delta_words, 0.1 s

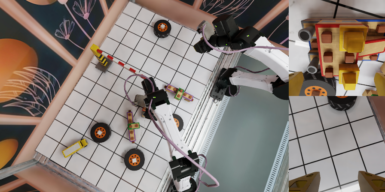R 284 742 419, -41 83 39, 69 0 72, 47. L 48 813 97, 1 100 1, 23 -1 97, 82. Camera 924, 0 98 18, 100 0 0

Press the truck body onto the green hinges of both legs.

R right 0 close 1 L left 3 down 3 away 4 tipaway 0 open 1
